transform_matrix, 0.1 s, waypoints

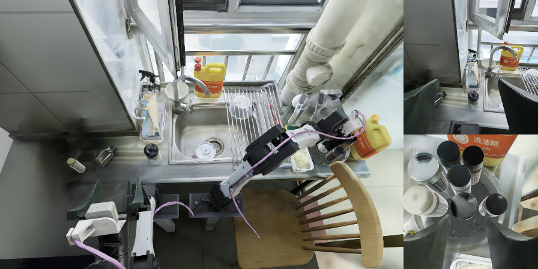R 228 -634 127, 20 -82 -53, -97 -24 2, 50. L -38 131 459, 98 11 18, 11 -99 0, 87. Camera -193 -47 962, 48 -3 -88, -3 -100 2
right matrix: 0.144 -0.969 0.199 0.228 -0.514 -0.245 -0.822 -0.634 0.846 0.016 -0.534 0.127; gripper: 0.050
left matrix: -0.179 0.107 0.978 -0.038 -0.021 -0.994 0.105 0.131 0.984 -0.002 0.180 0.459; gripper: 0.087

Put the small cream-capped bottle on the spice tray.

right matrix: 0.128 -0.968 0.217 0.235 -0.466 -0.252 -0.848 -0.608 0.875 0.007 -0.484 0.183
left matrix: -0.165 0.106 0.981 -0.038 -0.021 -0.994 0.104 0.131 0.986 -0.004 0.166 0.459
